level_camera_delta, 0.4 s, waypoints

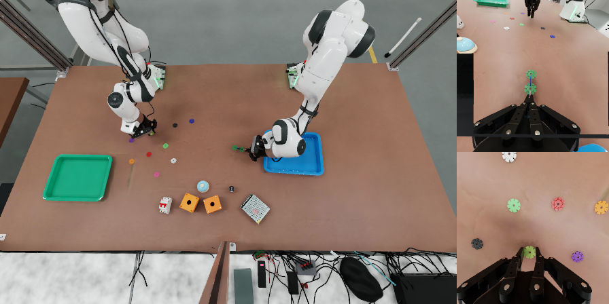R -484 1014 494, 0 100 1, -87 1 -50, 31. L 97 1008 369, -60 76 25, 24 -13 96, 2. Camera 1043, -1 94 34, 100 1 0

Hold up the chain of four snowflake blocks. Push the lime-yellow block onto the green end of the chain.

R498491503499500501470 L502485507502501501498
